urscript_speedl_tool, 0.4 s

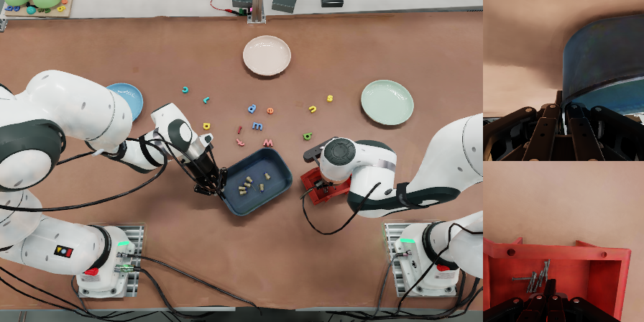R 295 989 264, 21 97 6, 88 -22 41, 1. L -85 976 213, 46 66 -59, 85 -14 50, 5. Camera 1034, -2 94 33, 100 2 0

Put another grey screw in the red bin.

speedl(in_tool([-0.002, -0.001, 0.004, 0.00, 0.00, 0.00]), a=5) # right
rq_move(255) # right
speedl(in_tool([0.000, 0.000, 0.000, 0.00, 0.00, 0.00]), a=5) # left
rq_move(255) # left
